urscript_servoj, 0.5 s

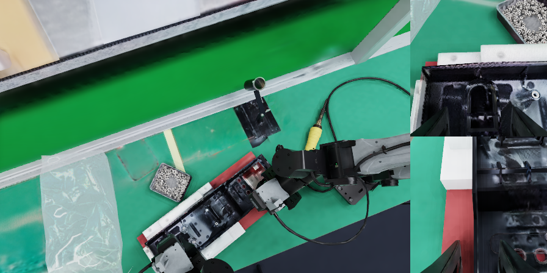R joints 52 80 22 8 -25 -25, 131 -30 34, 3 72 -70, 100 -6 -2, 31. L joints -58 50 18 -28 -35 -44, 185 195 63, 70 -4 -71, -7 -100 0, 50. Camera 206 82 760, 19 -16 -97, -65 -76 0
servoj([0.8997, 1.4038, 0.3831, 0.1416, -0.4371, -0.4400]) # right
rq_move(173) # right
servoj([-1.0102, 0.8646, 0.3090, -0.4909, -0.6088, -0.7766]) # left
rq_move(125) # left

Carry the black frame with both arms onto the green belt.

servoj([0.8997, 1.4038, 0.3831, 0.1416, -0.4360, -0.4388]) # right
rq_move(175) # right
servoj([-1.0048, 0.8646, 0.3090, -0.4879, -0.5912, -0.7717]) # left
rq_move(124) # left
